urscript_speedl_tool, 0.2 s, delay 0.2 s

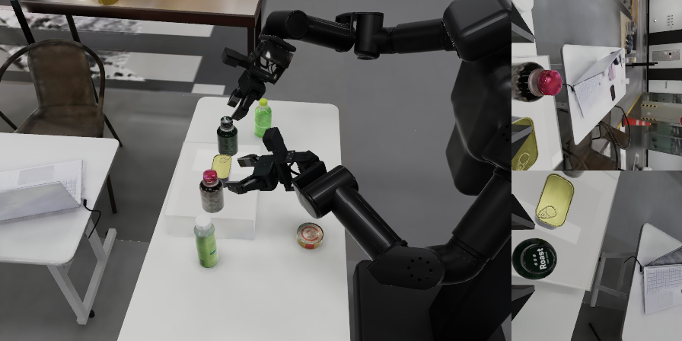R -63 795 1065, -55 82 -12, -22 0 98, 59. L -57 812 810, -90 33 28, 29 0 96, 83. Camera 1050, 0 70 71, 100 0 0

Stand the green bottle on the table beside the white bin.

speedl(in_tool([-0.001, -0.005, -0.007, 0.01, 0.00, 0.00]), a=5) # right
rq_move(113) # right
speedl(in_tool([0.018, -0.002, -0.036, 0.00, 0.00, 0.00]), a=5) # left
rq_move(55) # left
